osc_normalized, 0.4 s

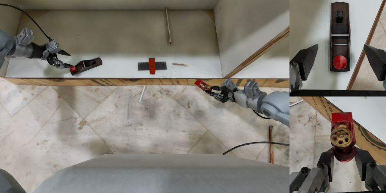R 361 -291 174, 45 48 -76, 73 -69 0, 30. L 510 417 211, 21 -49 -85, -92 -40 0, 69. Camera 114 36 927, 27 0 -96, 0 -100 0

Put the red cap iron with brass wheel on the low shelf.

[0.307, 0.023, -0.003, -0.002, -0.004, -0.285, 1.00, 0.000, 0.000, 0.000, 0.000, 0.000, 0.000, -0.38]
